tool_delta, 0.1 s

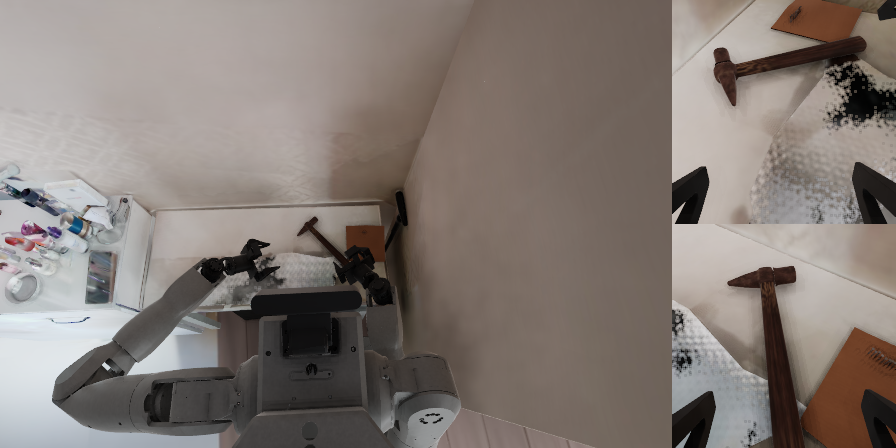R 34 1253 366, -50 53 68, 81 1 58, 89. L -224 1261 370, 79 49 36, 41 0 -91, 89. Camera 1343, 0 93 36, 100 0 0

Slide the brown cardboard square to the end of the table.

R504502498500500499501 L500500500500500500501
